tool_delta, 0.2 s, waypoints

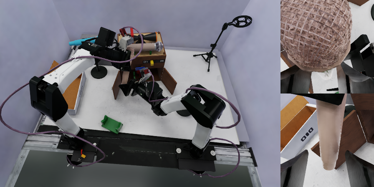R -66 687 492, -73 1 69, 60 50 63, 60. L -52 612 550, 66 65 38, 66 -25 -71, 34. Camera 849, 2 85 53, 100 -2 0

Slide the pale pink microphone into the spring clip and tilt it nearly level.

R514506443499501499501 L500500500500501500466
